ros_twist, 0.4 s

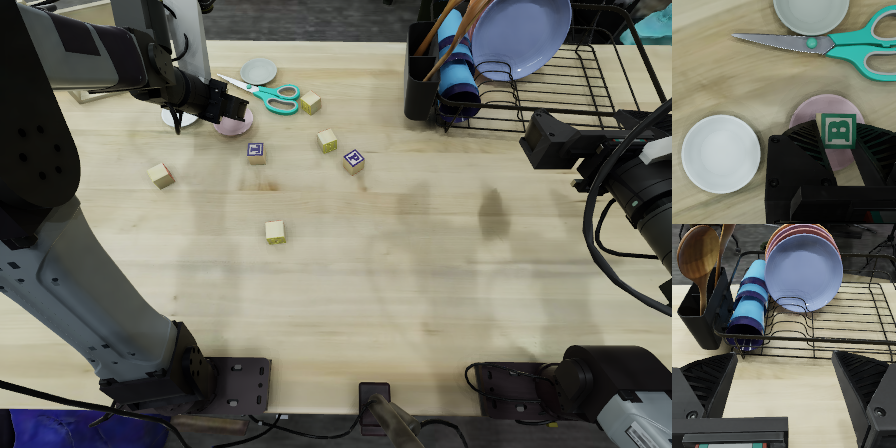R 309 -244 221, 97 1 -25, 1 -100 0, 92. L 483 267 40, 55 -23 -80, -38 -93 1, 29. Camera 20 56 526, 41 1 -91, 2 -100 0

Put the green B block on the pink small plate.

right_twist: {linear: {x: 0.000, y: 0.000, z: 0.000}, angular: {x: 0.00, y: 0.00, z: 0.00}}
right_gripper: {position: 0.092}
left_twist: {linear: {x: -0.001, y: 0.001, z: -0.024}, angular: {x: 0.00, y: 0.00, z: 0.00}}
left_gripper: {position: 0.022}
